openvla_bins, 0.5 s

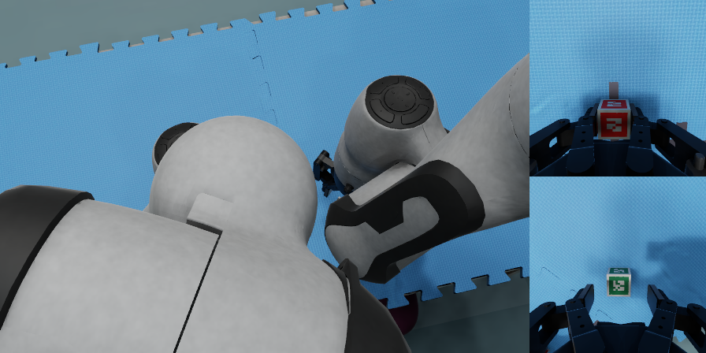R 130 39 883, -2 36 93, 80 56 -20, 60. L -87 83 918, 0 35 94, 97 -21 8, 31. Camera 925, 0 -34 -94

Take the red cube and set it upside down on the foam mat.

128 129 129 131 129 125 181 128 129 128 127 128 127 0
